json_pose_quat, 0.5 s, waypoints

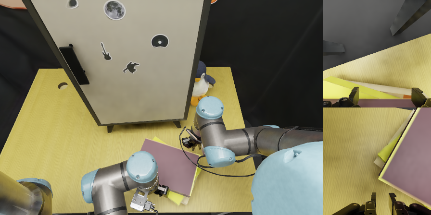R 392 -139 123, 0 0 -100, -18 98 0, 25. L 225 51 111, 0 0 -100, 33 95 0, 87. Camera 83 -2 918, 53 1 -84, 1 -100 -1
{"right": {"position": [0.392, -0.139, 0.123], "rotation": [0.000, 0.089, -0.996, 0.002], "gripper": 0.025}, "left": {"position": [0.225, 0.051, 0.111], "rotation": [0.001, -0.166, -0.986, 0.000], "gripper": 0.087}}

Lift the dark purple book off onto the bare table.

{"right": {"position": [0.380, -0.136, 0.104], "gripper": 0.000}, "left": {"position": [0.240, 0.048, 0.092], "rotation": [0.001, -0.169, -0.986, 0.000], "gripper": 0.088}}
